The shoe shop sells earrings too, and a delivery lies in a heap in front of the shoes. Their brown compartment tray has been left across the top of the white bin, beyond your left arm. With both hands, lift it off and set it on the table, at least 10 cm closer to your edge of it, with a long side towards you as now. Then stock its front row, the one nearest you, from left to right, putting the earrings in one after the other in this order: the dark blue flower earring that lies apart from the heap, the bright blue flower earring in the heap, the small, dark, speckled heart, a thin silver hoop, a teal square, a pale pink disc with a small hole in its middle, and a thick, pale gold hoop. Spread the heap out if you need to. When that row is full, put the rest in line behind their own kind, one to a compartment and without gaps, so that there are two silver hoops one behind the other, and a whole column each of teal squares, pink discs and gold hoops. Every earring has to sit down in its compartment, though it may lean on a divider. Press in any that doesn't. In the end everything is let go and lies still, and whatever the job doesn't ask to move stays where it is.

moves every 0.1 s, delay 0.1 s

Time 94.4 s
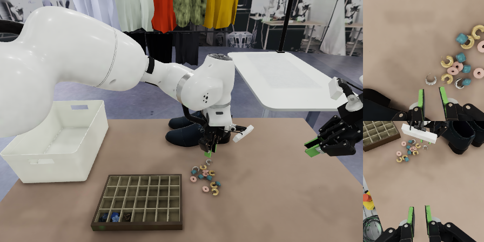C535 R589593353447582522539500592023e599522222 L530630390499600500438500421030e440529319

L500511500
L500522500
L502527501
L502523502
L501513502
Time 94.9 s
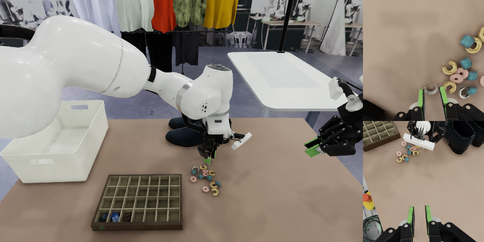C535 R589593353447582522539500592023e599522222 L530637390500600499438499422030e441530320

L500509502
L500505502
L501503502
L501501501500499500469
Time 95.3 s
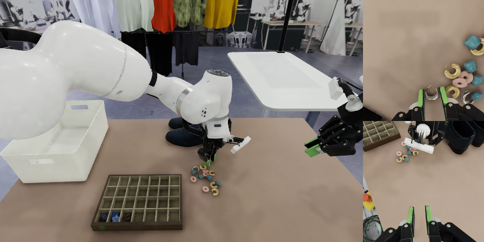C535 R589593353447582522539500592023e599522222 L530641390500600499438499422030e442531321

L501501501500499500469
L501501501500500500473
L501501501500500501477
L501498501500500501477
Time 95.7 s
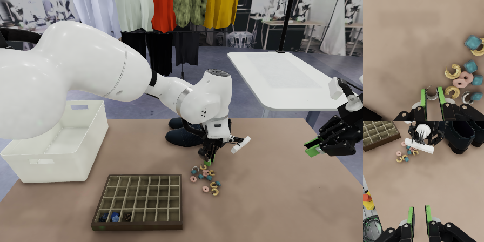C535 R589593353447582522539500592023e599522222 L530641390500600499438499421023e442532321

L500494501501500500477
L499482501
L498473500
L498472499
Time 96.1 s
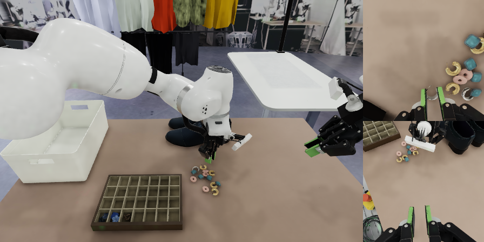C535 R589593353447582522539500592023e599522222 L530637390500600500438500421023e442531320

L500478498
L500490499
L500497499
hold
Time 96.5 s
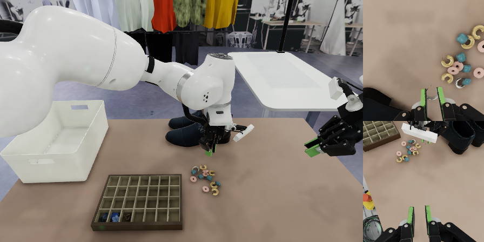C535 R589593353447582522539500592023e599522222 L530630390499600500438500421023e440528318

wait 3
L491499491499503500490
L483499483500507500490
L470498471500508500490
L465499465500508500490
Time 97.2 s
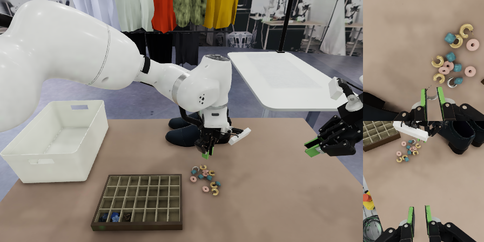C535 R589593353447582522539500592023e599522222 L525630386499600500433499426023e437524315

L457500458500508500490
L455500456501508499490
L452500453501508499490
L453499454500508499490
